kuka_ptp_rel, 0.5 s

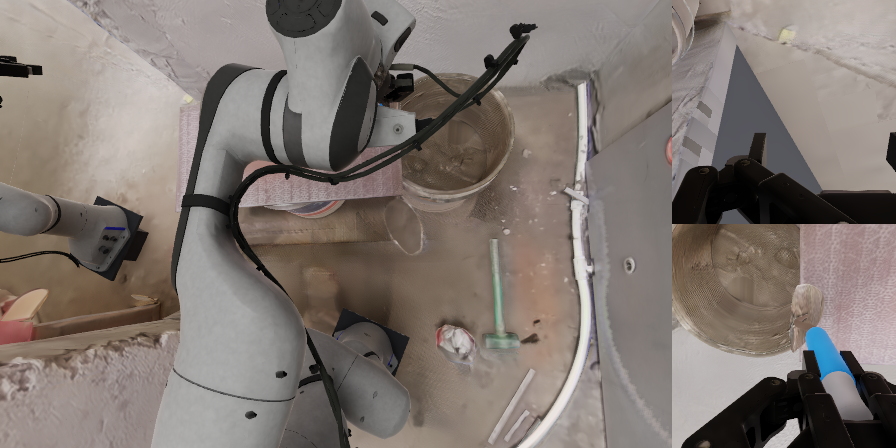R joints -7 -24 18 -120 4 111 -14, 483 -360 584, 24 -1 -97, -37 92 -10, 23. L joints 4 -63 7 -161 2 127 7, 350 529 515, 48 -1 -88, 0 100 -1, 89. Camera 216 -520 1168, 7 24 -97, 38 -90 -20

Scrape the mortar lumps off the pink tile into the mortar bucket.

R: PTP_REL {A1 -1.67, A2 3.01, A3 -2.22, A4 5.26, A5 -0.75, A6 -2.43, A7 -3.34}
R: GRIP(0.2)
